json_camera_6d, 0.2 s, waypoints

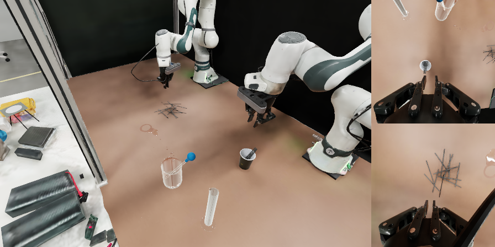R -134 -260 1323, 0 76 65, -67 48 -56, 16. L 281 -7 795, -6 68 73, -54 -64 55, 29. Camera 789, 0 -76 -65
{"right": {"position": [-0.134, -0.260, 1.323], "rotation": [0.739, 0.442, -0.508, -0.674, 0.482, -0.560], "gripper": 0.016}, "left": {"position": [0.281, -0.007, 0.795], "rotation": [-0.840, 0.364, -0.402, -0.539, -0.641, 0.546], "gripper": 0.029}}

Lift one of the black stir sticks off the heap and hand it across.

{"right": {"position": [-0.134, -0.255, 1.327], "rotation": [0.804, 0.385, -0.454, -0.595, 0.523, -0.610], "gripper": 0.016}, "left": {"position": [0.283, -0.008, 0.801], "rotation": [-0.836, 0.361, -0.414, -0.544, -0.643, 0.540], "gripper": 0.029}}
